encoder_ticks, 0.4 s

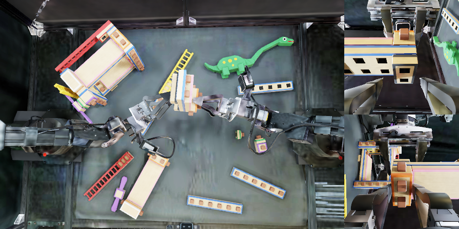R joints -11 -3 53 9 -50 85, 99 -28 217, 28 96 -2, 1 2 100, 31. L joints -1 -1 53 -37 -59 111, 108 47 219, 49 -87 1, -1 -1 -100, 53. Camera -6 5 862, 10 6 -99, 0 -100 -6
1926,2013,2649,2149,1480,3016,31,2038,2032,2655,1624,1381,3315,53

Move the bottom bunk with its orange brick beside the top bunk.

1926,2013,2649,2149,1480,3016,0,1995,1997,2701,1591,1361,3327,54
